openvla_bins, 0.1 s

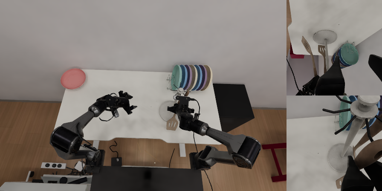R 208 58 953, 5 -27 96, 99 10 -2, 23. L -63 42 968, 55 4 83, -41 -86 31, 59. Camera 1141, 2 -46 -89

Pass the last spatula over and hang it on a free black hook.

128 128 128 128 128 128 0 128 128 128 128 128 128 152
